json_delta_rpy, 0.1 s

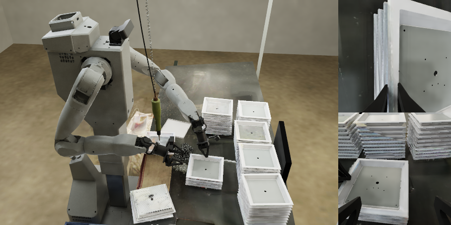R 451 -240 209, 94 1 -34, 1 -100 -1, 89. L 594 -77 89, 30 -46 -84, -9 -89 46, 12. Camera 506 -1479 1349, -8 82 -56, 100 10 0

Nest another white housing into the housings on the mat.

{"left": {"position": {"x": 1.5, "y": 0.0, "z": 6.7}, "rotation": {"roll": -0.2, "pitch": 0.0, "yaw": 0.0}, "grip": 0.00}}
